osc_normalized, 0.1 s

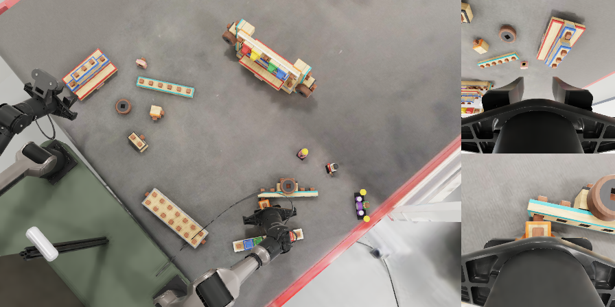R 409 -276 21, 23 42 -88, 88 -48 -1, 31. L 196 355 211, 58 15 -80, -25 97 0, 45. Camera 304 -226 1498, 10 10 -99, 74 -68 0

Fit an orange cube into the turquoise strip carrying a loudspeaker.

[0.010, 0.001, 0.000, 0.000, 0.000, -0.008, 0.59, 0.000, 0.000, 0.000, 0.000, 0.000, 0.000, -0.05]
